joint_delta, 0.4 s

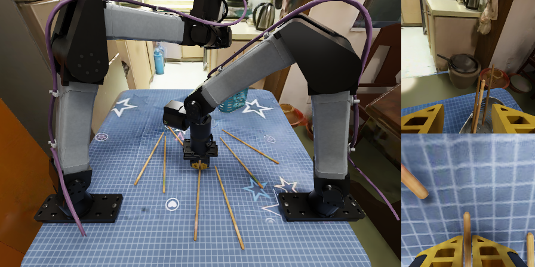R joints 65 112 70 -47 0 69, 142 1 13, 0 1 -100, -6 -100 -1, 3. L joints -44 116 103 -3 -21 -15, 475 -72 307, 89 -37 -26, -34 -93 15, 36. Camera -237 4 478, 76 -1 -66, -1 -100 0

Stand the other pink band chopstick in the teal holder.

R486450500434515486497 L529457469367515405499
